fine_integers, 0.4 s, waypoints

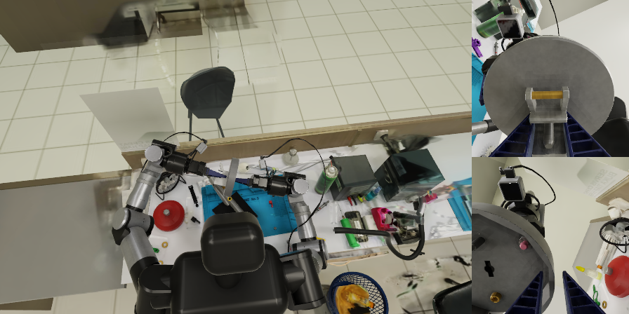R 415 -48 291, 29 94 17, 38 5 -92, 25. L 393 -16 367, -28 -94 -17, -39 -5 92, 32. Camera -83 -35 1323, 50 -3 -86, -11 -99 -2
41469,-4826,29067,-14237,-459,-5407,2451,39286,-1649,36699,16470,-5638,550,3196

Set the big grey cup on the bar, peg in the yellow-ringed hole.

41541,-4318,29278,-14241,-491,-5413,2095,39288,-1647,36671,16470,-5626,540,0
